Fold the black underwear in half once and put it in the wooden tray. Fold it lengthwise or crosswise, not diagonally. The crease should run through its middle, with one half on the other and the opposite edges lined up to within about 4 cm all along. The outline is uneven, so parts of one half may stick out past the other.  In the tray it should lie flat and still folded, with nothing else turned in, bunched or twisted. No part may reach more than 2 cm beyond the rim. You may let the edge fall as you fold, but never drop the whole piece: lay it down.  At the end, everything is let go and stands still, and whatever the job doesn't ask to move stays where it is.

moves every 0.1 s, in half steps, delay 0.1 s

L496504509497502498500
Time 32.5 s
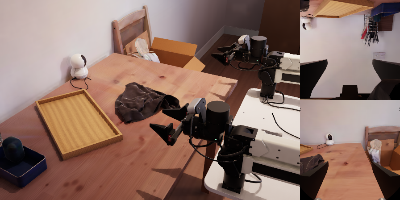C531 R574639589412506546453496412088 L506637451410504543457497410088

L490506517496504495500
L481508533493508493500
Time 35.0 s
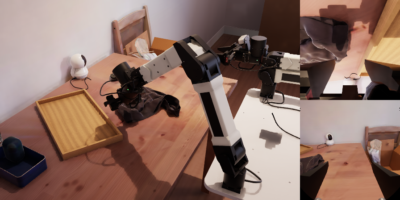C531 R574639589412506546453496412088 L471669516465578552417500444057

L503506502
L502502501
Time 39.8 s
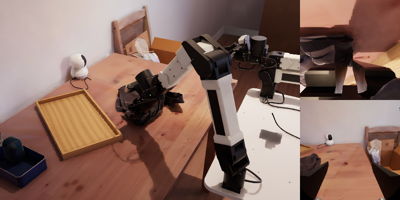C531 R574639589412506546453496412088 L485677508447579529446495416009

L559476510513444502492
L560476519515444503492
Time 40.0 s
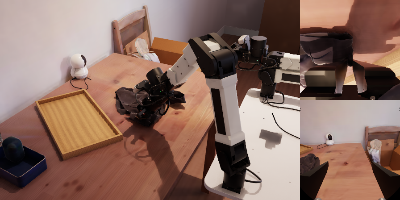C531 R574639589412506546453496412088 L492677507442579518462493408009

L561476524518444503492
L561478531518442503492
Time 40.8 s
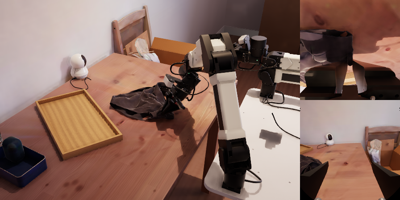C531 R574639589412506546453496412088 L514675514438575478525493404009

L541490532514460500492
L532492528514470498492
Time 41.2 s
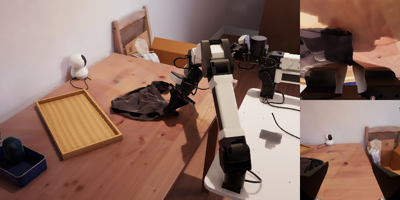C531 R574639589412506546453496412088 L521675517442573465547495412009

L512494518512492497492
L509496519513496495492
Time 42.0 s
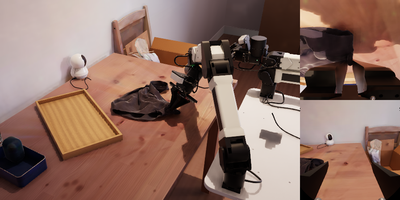C531 R574639589412506546453496412088 L522674519444576466549498413009

hold
hold
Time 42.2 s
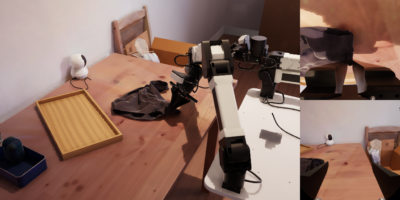C531 R574639589412506546453496412088 L522674520444576467550499413009

hold
hold
L500494500500504500532
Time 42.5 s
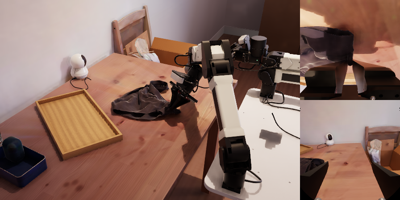C531 R574639589412506546453496412088 L522674520444576468550499413009

L497486500500506500532
L490474503499514502523
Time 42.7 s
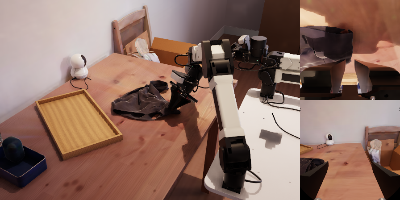C531 R574639589412506546453496412088 L522673520444577469549500413036

L485468504499520502505
L468460507498530503500
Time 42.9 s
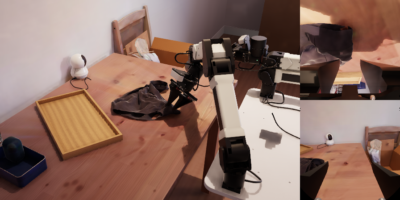C531 R574639589412506546453496412088 L522670520443577472544500410040

L457456509499538504500
L442458512498548506506
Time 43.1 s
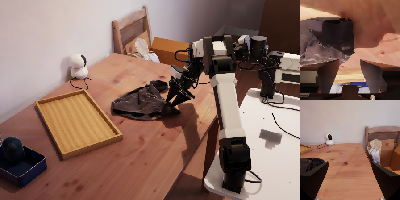C531 R574639589412506546453496412088 L519667520441577477537500407040

L433462518498554506506
L423470521500558507507
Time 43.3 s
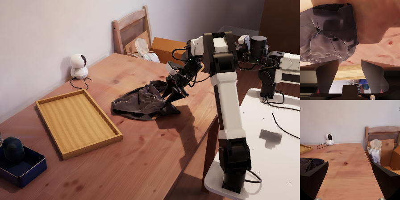C531 R574639589412506546453496412088 L512663521437577488519500402046

L421478525500562507500
L423486528501564506500
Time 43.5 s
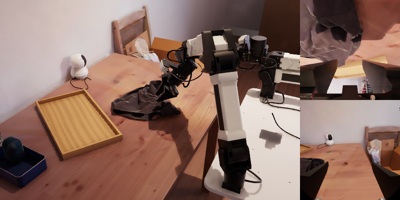C531 R574639589412506546453496412088 L505661521435576499501500400049

L423492531502564504500
L423496531502564504500
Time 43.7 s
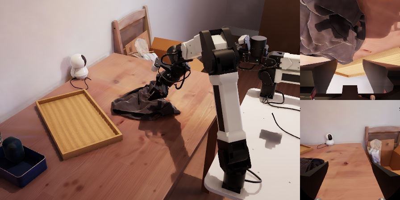C531 R574639589412506546453496412088 L499661522436576509487500401050

L426498531503564507500
L428500532503564507505
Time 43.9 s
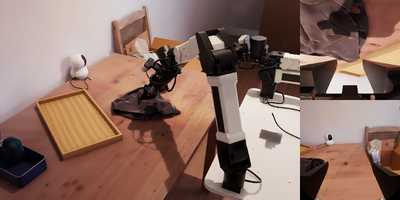C531 R574639589412506546453496412088 L490662524440576523465501407050

L428498532503564507505
L427504529503564507500
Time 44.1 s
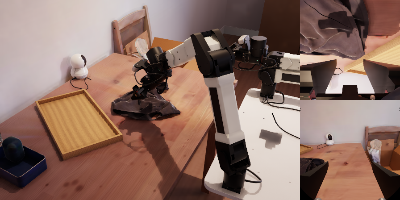C531 R574639589412506546453496412088 L484662525444576532452501412053

L433512528504564505500
L436514528505564506500
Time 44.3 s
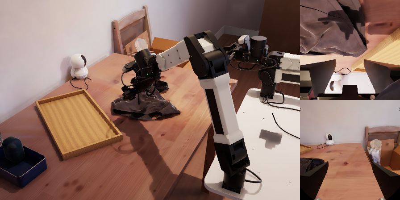C531 R574639589412506546453496412088 L477664527451576542436502423054

L439516527505562506500
L450514526505552506500
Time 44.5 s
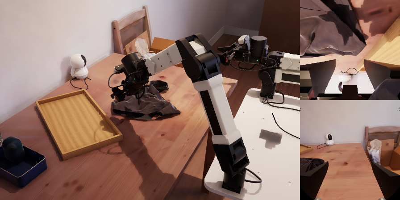C531 R574639589412506546453496412088 L471666528459575551423502436054

L462514519504546505500
L477510515502534504500
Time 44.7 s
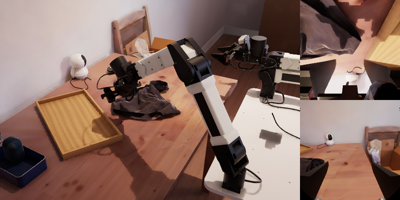C531 R574639589412506546453496412088 L465667530466574558415502448054

L485508511502524504500
L493504510502514501500
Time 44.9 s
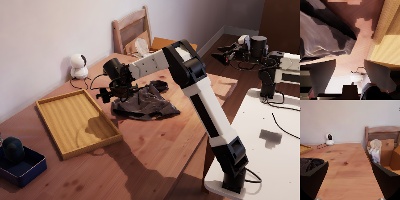C531 R574639589412506546453496412088 L463668530471574560410502455054

L499500509502508501500
L498500506
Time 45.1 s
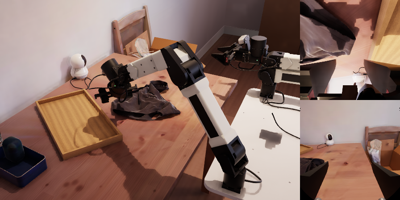C531 R574639589412506546453496412088 L463669531473575561409501458054

L498500506
L499498509
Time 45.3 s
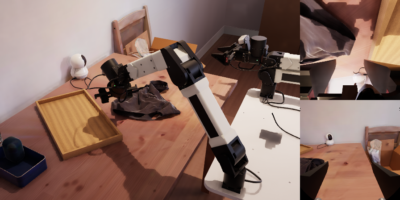C531 R574639589412506546453496412088 L463669531473575561409501458054

L499498509
L498498506
